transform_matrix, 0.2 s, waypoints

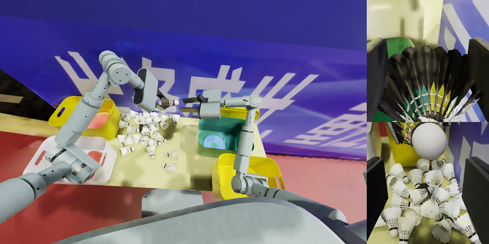R 557 -121 369, 35 86 -37, 93 -37 2, 50. L 592 -16 359, 18 -44 -88, 93 -21 29, 51. Base. Head -11 58. Camera 170 -13 850, 51 -15 -85, -18 -98 6
right matrix: 0.121 0.927 0.354 0.557 0.351 -0.374 0.859 -0.121 0.929 0.020 -0.370 0.369; gripper: 0.050
left matrix: 0.310 0.933 0.182 0.592 0.876 -0.206 -0.437 -0.016 -0.371 0.294 -0.881 0.359; gripper: 0.051
base: 0.000 0.000 0.000
head: -0.193 1.012

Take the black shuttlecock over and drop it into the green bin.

right matrix: -0.030 0.948 0.318 0.561 0.363 -0.286 0.887 -0.115 0.931 0.142 -0.336 0.368
left matrix: 0.310 0.933 0.181 0.592 0.875 -0.206 -0.437 -0.016 -0.371 0.294 -0.881 0.359; gripper: 0.050
head: -0.192 1.011
